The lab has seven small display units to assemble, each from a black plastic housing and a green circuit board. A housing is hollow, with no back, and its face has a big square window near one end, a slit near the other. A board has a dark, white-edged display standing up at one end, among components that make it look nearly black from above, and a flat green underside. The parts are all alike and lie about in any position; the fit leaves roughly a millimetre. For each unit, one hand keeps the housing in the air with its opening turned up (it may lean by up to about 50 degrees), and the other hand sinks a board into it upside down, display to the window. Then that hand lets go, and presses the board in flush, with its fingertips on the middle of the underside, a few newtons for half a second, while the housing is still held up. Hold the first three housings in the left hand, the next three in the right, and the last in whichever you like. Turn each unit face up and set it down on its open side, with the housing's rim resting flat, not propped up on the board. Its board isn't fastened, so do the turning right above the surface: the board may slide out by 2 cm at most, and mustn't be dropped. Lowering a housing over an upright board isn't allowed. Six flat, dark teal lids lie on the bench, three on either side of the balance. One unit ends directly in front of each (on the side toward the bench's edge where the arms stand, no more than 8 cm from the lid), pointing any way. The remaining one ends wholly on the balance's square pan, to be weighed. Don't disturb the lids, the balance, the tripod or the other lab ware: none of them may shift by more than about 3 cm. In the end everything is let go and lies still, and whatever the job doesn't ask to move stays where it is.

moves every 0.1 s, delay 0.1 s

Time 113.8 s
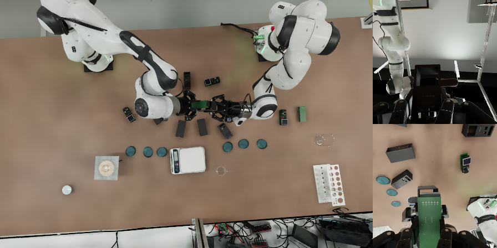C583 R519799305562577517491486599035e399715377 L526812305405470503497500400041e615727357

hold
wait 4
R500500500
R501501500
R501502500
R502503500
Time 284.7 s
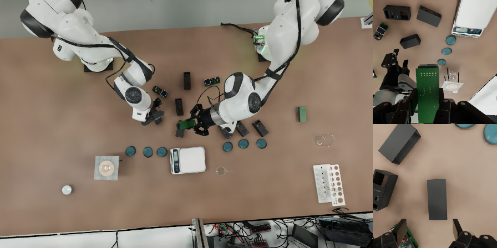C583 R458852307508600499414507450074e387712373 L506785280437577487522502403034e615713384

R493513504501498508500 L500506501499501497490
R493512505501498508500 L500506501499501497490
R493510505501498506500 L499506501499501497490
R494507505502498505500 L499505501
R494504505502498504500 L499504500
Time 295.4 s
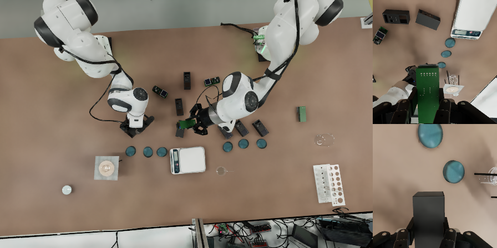C583 R423865282466586463445449433044e400717365 L506787281440579487521500402035e614714384

R510515490481499514490
R509514489481499514490
R508514488481499514490
R508511487485499510490
R509511487486499509490
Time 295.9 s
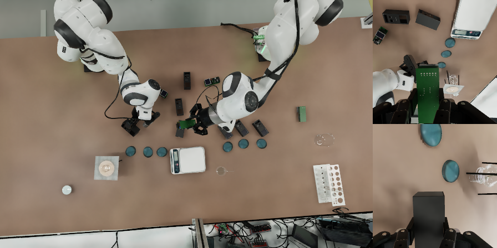C583 R424868284453571448455430444044e412723367 L506786281440579487521500402035e614714384

R509510487485498509490
R508509488487498508490
R509510490486498509490
R510511492485498510490
R510511492486498509490
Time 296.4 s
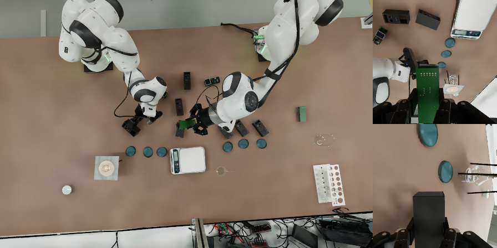C583 R425870284446559440463419454044e422728370 L506786281440579487521500402035e614714384

R511511492488497508490
R510510491492497505490
R508509490494498503490
R507507490496499501490
R506506491497499500490
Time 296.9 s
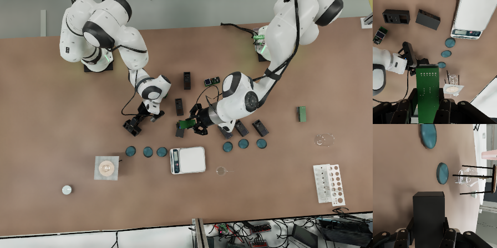C583 R426871284443549434470413462044e429734373 L506786281440579487521500402035e614714384

R506506493497499500490
R505506494
R503505495
R502504497
R501502498
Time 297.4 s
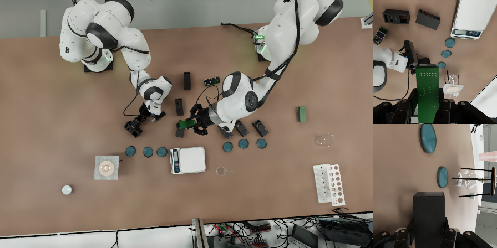C583 R427872282443547433470412464044e431736373 L506786281440579487521500402035e614714384

hold
hold
hold
hold
hold
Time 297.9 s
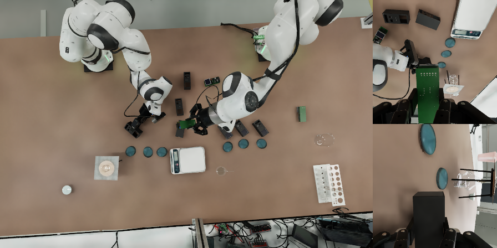C583 R427873281443546432471411465044e432737373 L506786281440579487521500402035e614714384

R500500502
R500500502
R500500502501500500514
R500500502
hold
R500500502501500500496
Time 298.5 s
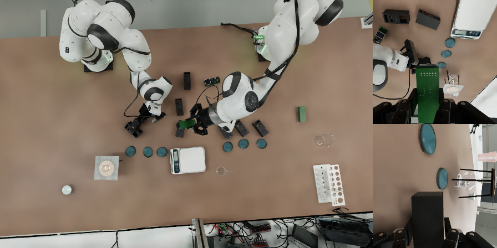C583 R427873281443546432471411465050e432737372 L506786281440579487521500402035e614714384

R502503504502499499491
R501503504502499499491
R499500502
R497499501
R497499501
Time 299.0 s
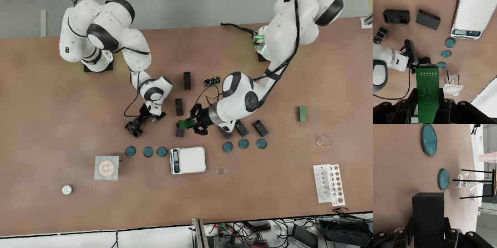C583 R428873281443547432470412464048e431737372 L506786281440579487521500402035e614714384

R497499501
R497499501
R498499501
R498499501
R500499501
R501499502
R504499504
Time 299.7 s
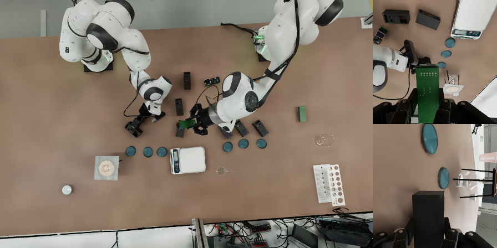C583 R427873282443547432470412463048e431737373 L506786281440579487521500402035e614714384

R506499507
R508499509
R510499512
R511499513
R511499514
R511498515
R512497516
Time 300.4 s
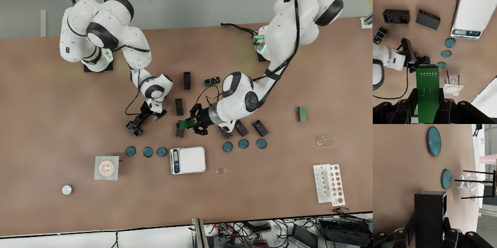C583 R430873284445548432471412463048e431736374 L506786281440579487521500402035e614714384

R513495517
R514492518
R515489518
R515486518498502501500
R514482517498502502500
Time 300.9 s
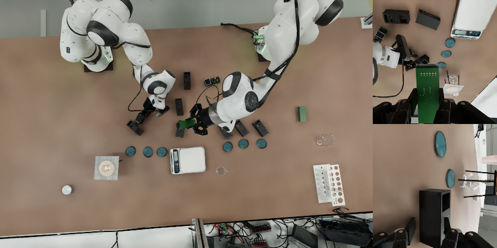C583 R434873290445549432470413462048e430735376 L506786281440579487521500402035e614714384

R514479516498503502500
R511471513498503502500
R509464510499503501500
R506456506500502501525
R502450503501502500525
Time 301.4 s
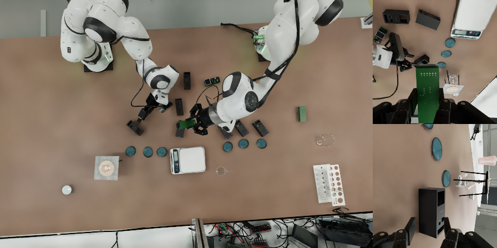C583 R438866294445547431471412462050e427731379 L506786281440579487521500402035e614714384

R496453498506503498523
R492458493510503496514
R488468486516503493505
R485476482521503490500
R486485482525502487500
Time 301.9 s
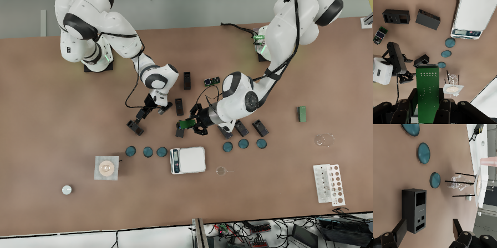C583 R438853291446556437468417454074e414722377 L506786281440579487521500402035e614714384

R487489483525502486500
R489492487525501485500
R492494490524500485500
R494498495523500484500
R495501497522500483500
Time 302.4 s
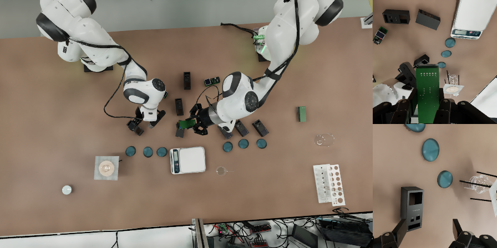C583 R433850284458581459456442432074e398715371 L506786281440579487521500402035e614714384

R494506501520500481500
R494509503519500480500
R492511508515500478500
R492513511513501476500
R490513514508501474500
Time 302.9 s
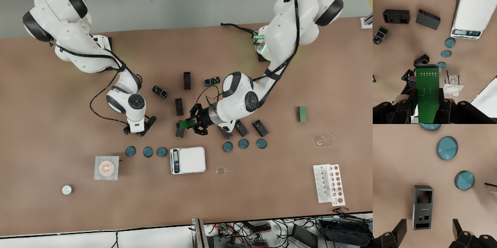C583 R431853284477595479447470421074e390713369 L506786281440579487521500402035e614714384

R489513516505502473500
R487511516500503473500
R486509516497503474500
R484506514492503475500
R485504512490502477500
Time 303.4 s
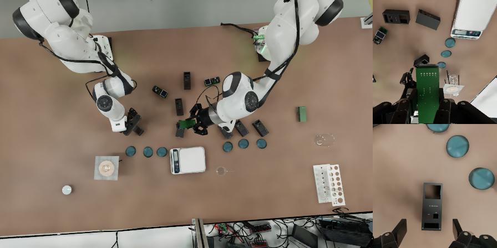C583 R426859288512598485439495421074e383712369 L506786281440579487521500402035e614714384

R490502508490502481500
R490502507488502481500e504500502
R490502506487502482500
R491501505486502482500
R494499502485502483500
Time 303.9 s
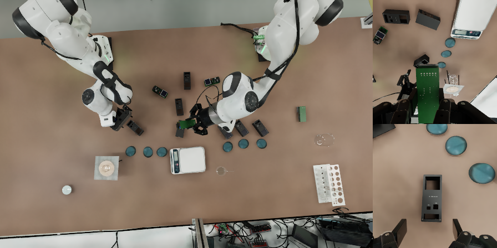C583 R421861292528594479437501422074e382711370 L506786281440579487521500402035e614714384

R498497499485501483500
R502495496484501483500
R505492491486501485500
R506490486489501489500
R507489486492501492500
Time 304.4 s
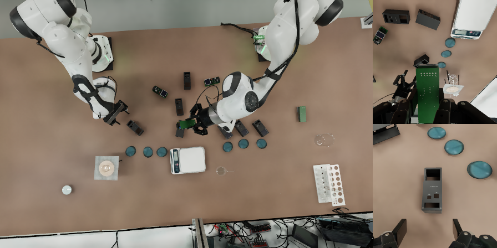C583 R416863296539586468437500423074e381711370 L506786281440579487521500402035e614714384

R509490488495500494500
R511491490496500495500
R510492490497500496500
R509493490497501496500
R507493490498501497500
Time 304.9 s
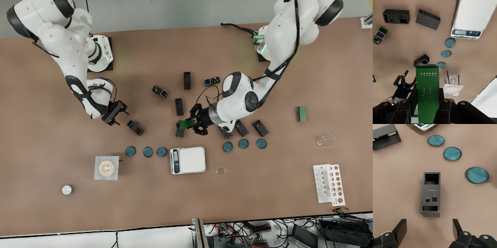C583 R417862295543583465437500422074e379711370 L506786281440579487521500402035e614714384

R504495491
R502496493
R501498496
R500500499
hold
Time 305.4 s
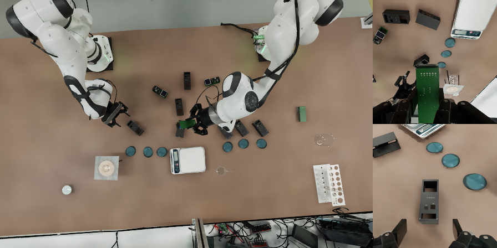C583 R419860292545582463436500423074e378711370 L506786281440579487521500402035e614714384

R499502501
R499502501
R499502501
R499502501
R499502501
R499502501
R499502501
R499502501
R499502501
R499502501
R500501501
R500501501
R503503499
R506506497
R513512493500502500500
R519517489
R523521485
R524524483500501503500
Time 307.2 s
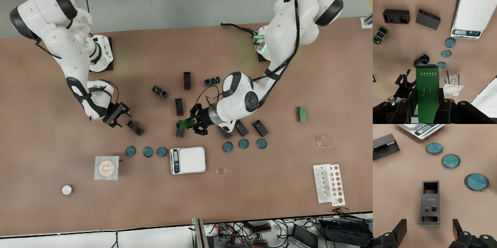C583 R421863291546581462435502424074e383712368 L506786281440579487521500402035e614714384

R522526483500500503500
R519526484500501503500
R514520488
R512518490
R511515491
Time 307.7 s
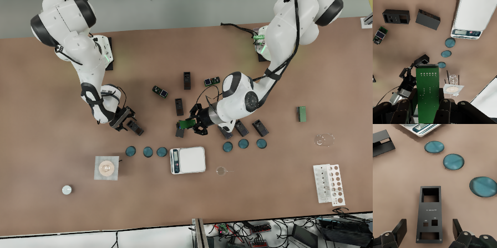C583 R427870287544581462435500424074e397717364 L506786281440579487521500402035e614714384

R512512491
R511510492
R511510493
R511510494
R511510494
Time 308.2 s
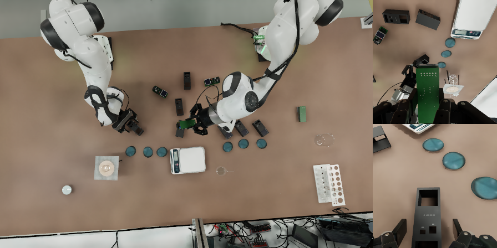C583 R428873285544581462435500424074e403720362 L506786281440579487521500402035e614714384

R510508495
R509506496
R508505496
R507503497
R507502498
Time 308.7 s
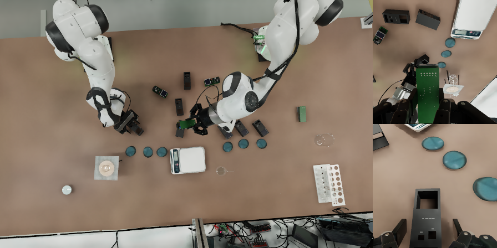C583 R430876284543582462435499424074e406721361 L506786281440579487521500402035e614714384

R507501498
R507501499
R506501499
R503501500
hold
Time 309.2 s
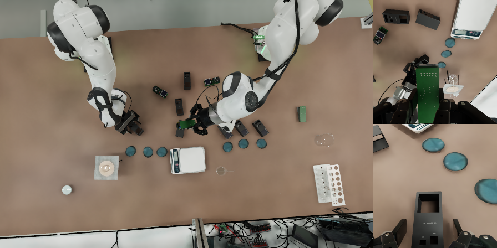C583 R431876283544581462434500425074e407722361 L506786281440579487521500402035e614714384

hold
hold
hold
hold
R499499500500500501460
R499499500500500501460
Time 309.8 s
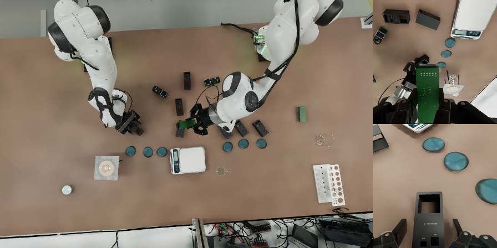C583 R431876283544582462434500425073e408722361 L506786281440579487521500402035e614714384

R499499500500500501460
R500499500500500500460
R500499500500500500460
R500499500500500500460
R499499500500500500460
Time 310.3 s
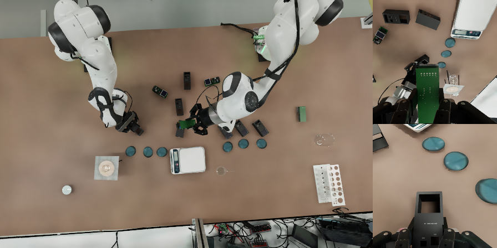C583 R431876283543582462434500425041e408722361 L506786281440579487521500402035e614714384

R500499500500500500460
R500499500500500500460
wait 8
R500499500
R500498500
R500491500
R500484500
R501471500
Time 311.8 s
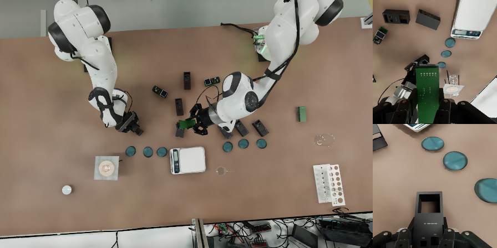C583 R431876283542582462434499425041e407722361 L506786281440579487521500402035e614714384

R503459501
R510456502503501494490
R517457504505502491490
R527468507510504486490
R533479510513506483490
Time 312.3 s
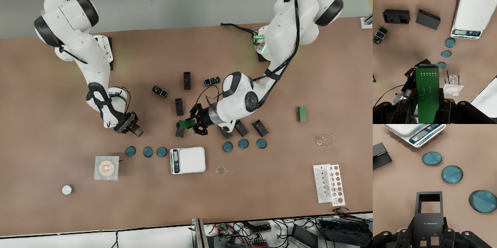C583 R433865281543582462432501426041e399717365 L506786281440579487521500402035e614714384

R538489512517506482490
R541494512519505481490
R539496509522505481490
R538494505523505482490
R535494503524504483490
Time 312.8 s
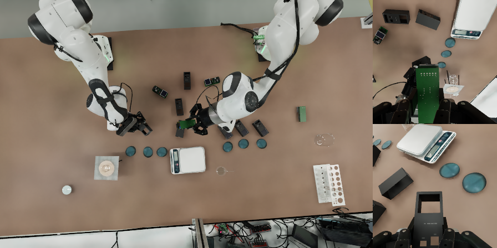C583 R448858283559577475430532437041e394715366 L506786281440579487521500402035e614714384

R533496502525504485490
R530497502526503487490
R528499502527502489490
R527498503528502490490
R525498502529502491490
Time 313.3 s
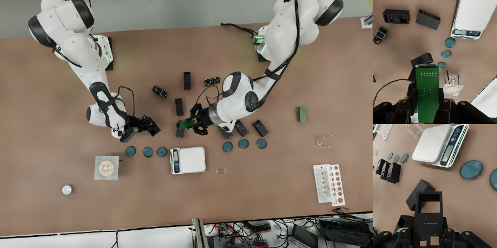C583 R459852283572569492436562455041e395716363 L506786281440579487521500402035e614714384

R523498503529501492490
R522497502529501492490
R521497502530501493490
R520496503530501493490
R519496503531500494490
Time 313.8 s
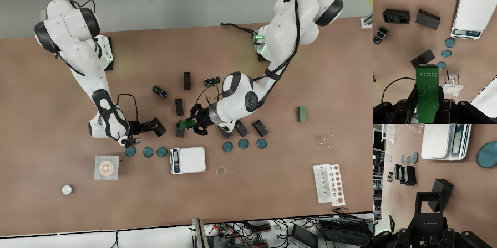C583 R468846283580560510443580481041e399720357 L506786281440579487521500402035e614714384

R518495503531500494490
R518494503531500494490e512522469
R517494503531500495490e510522469
R517493503531500494490
R517491503531500494490
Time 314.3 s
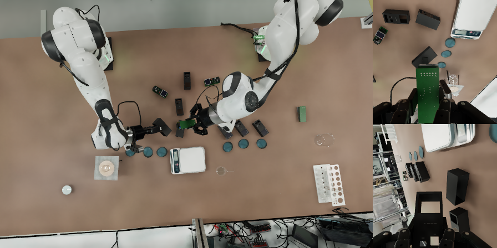C583 R475841283585547525450586512041e403725350 L506786281440579487521500402035e614714384

R517490503531500494490
R517489502531501494490
R519488501532502494490
R520486500532502493490
R520485500532502492490
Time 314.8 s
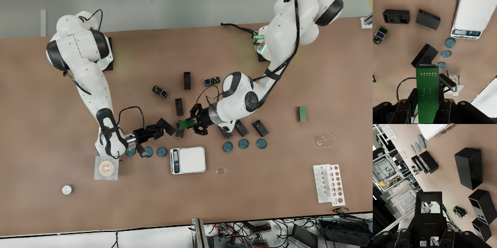C583 R481835283588531535455579542041e405730343 L506786281440579487521500402035e614714384

R520485499532502492490
R520484499531503492490
R520483499531503492490
R520481499531503492490
R520480499532502492490
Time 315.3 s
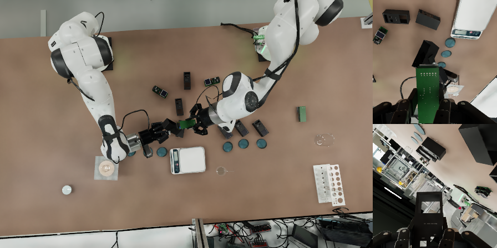C583 R489828282592512538463562570041e406735338 L506786281440579487521500402035e614714384

R521480499532502491490
R521479498531503491490
R522479498531503491490
R522479498531503491490
R522478498531503491490e498509489
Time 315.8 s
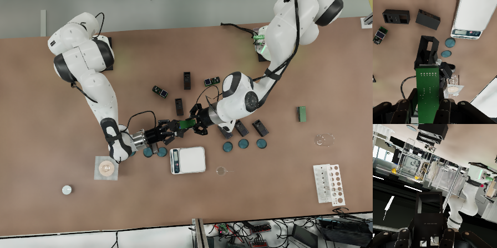C583 R498821282594493533472536589041e407738336 L506786281440579487521500402035e614714384

R522478498531503491490e497507491
R519480498529503491490
R515483497526503492490
R508489498519502494490
R503494499513502495490
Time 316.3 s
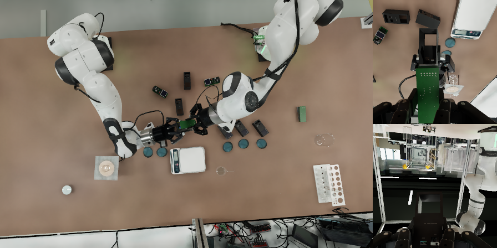C583 R507813281594477524477509597041e407739335 L506786281440579487521500402035e614714384

R498497498509501497490
R496499498506501497490
R495500498505501497490
R495500498504501497490
R496500499504501497490
